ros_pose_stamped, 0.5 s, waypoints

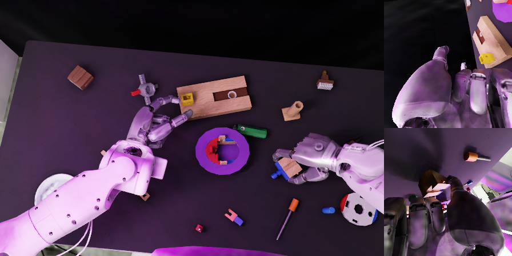R 392 -196 37, -21 27 -94, -78 -62 0, 53, tips -53 -65 201, -50 -131 201, -24 -78 97, -4 -79 90, 16 -86 80. L 489 101 166, 48 -85 -23, 58 50 -64, 60, tips -51 67 197, -50 138 198, -24 82 99, -5 83 92, 16 87 82. Camera 238 50 953, 26 3 -97, 11 -99 0
right_pose: {position: {x: 0.3918, y: -0.1959, z: 0.0365}, orientation: {x: -0.886, y: 0.429, z: 0.157, w: 0.077}}
right_gripper: {position: 0.0527}
right_thumb: {thumb_x: -0.0527, thumb_y: -0.0652, thumb_z: 0.2009}
right_index: {index_x: -0.0502, index_y: -0.1311, index_z: 0.2015}
right_middle: {middle_x: -0.0245, middle_y: -0.0781, middle_z: 0.0967}
right_ring: {ring_x: -0.0035, ring_y: -0.0793, ring_z: 0.0903}
right_little: {little_x: 0.0157, little_y: -0.0860, little_z: 0.0800}
left_pose: {position: {x: 0.4889, y: 0.1009, z: 0.1659}, orientation: {x: 0.131, y: 0.772, z: -0.484, w: 0.391}}
left_gripper: {position: 0.0595}
left_thumb: {thumb_x: -0.0506, thumb_y: 0.0666, thumb_z: 0.1974}
left_index: {index_x: -0.0499, index_y: 0.1378, index_z: 0.1976}
left_middle: {middle_x: -0.0244, middle_y: 0.0817, middle_z: 0.0990}
left_ring: {ring_x: -0.0046, ring_y: 0.0828, ring_z: 0.0923}
left_little: {little_x: 0.0157, little_y: 0.0872, little_z: 0.0818}

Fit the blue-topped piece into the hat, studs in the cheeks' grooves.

right_pose: {position: {x: 0.3920, y: -0.1963, z: 0.0647}, orientation: {x: -0.887, y: 0.429, z: 0.156, w: 0.077}}
right_gripper: {position: 0.0084}
left_pose: {position: {x: 0.4888, y: 0.1009, z: 0.1661}, orientation: {x: 0.131, y: 0.772, z: -0.483, w: 0.391}}
left_gripper: {position: 0.0612}
left_thumb: {thumb_x: -0.0505, thumb_y: 0.0669, thumb_z: 0.1974}
left_index: {index_x: -0.0496, index_y: 0.1369, index_z: 0.1976}
